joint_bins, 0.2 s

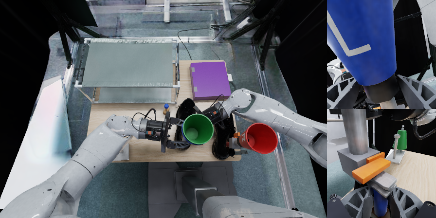R joints -46 -66 11 -67 35 -19 63, 289 96 120, -43 84 -34, 89 46 2, 21. L joints 69 -22 -31 -94 -50 -49 -63, 251 103 238, -14 -99 -3, -94 14 -31, 50. Camera 165 202 792, 32 0 -95, -1 -100 0

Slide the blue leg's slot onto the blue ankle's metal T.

128 128 128 128 128 128 128 57 134 125 119 130 128 131 124 0
